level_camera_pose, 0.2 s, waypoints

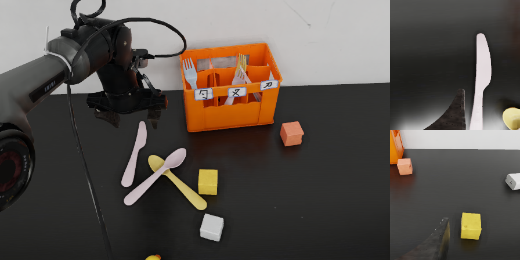R 353 432 157, 10 38 92, 99 -5 -9, 100. L -139 480 445, 2 98 19, 100 0 -8, 71. Camera 558, -3 75 66, 100 4 0
R588608289510538592599495491100 L465620361502598519600500492071

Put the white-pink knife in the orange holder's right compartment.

L464622360500599515600501492072
